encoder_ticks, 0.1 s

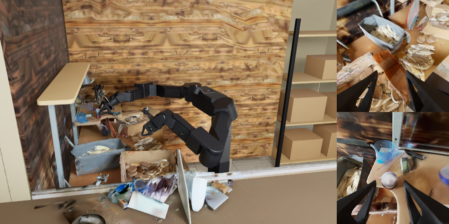R joints -83 51 80 -92 -81 -43 42, 731 -318 200, 82 -3 -57, -3 -100 0, 61. L joints 67 -45 -55 117 77 13 -69, 553 102 196, 44 -55 -71, -79 -62 -1, 63. Torso joints 160. Base. Camera 1025 1534 864, -36 -87 -34, -92 39 0
1100,2626,2955,998,1129,1563,2527,61,2812,1538,1418,3380,2927,2193,1266,63,160,0,0,2048

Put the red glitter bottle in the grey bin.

1103,2620,2955,1011,1129,1570,2521,62,2812,1538,1418,3380,2927,2193,1266,64,160,0,0,2048
